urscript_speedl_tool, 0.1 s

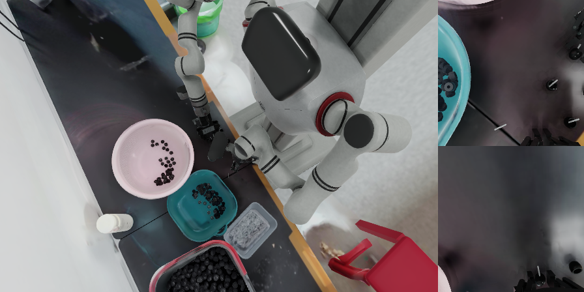R -29 1029 300, 20 87 -46, 92 0 40, 22. L 67 1034 201, -5 100 2, 35 0 94, 8. Camera 1046, 0 97 25, 100 0 0

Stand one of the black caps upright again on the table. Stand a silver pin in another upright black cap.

speedl(in_tool([0.001, 0.002, 0.014, 0.00, 0.00, 0.00]), a=5) # right
rq_move(175) # right
speedl(in_tool([-0.003, -0.004, 0.016, 0.00, 0.00, 0.00]), a=5) # left
rq_move(231) # left
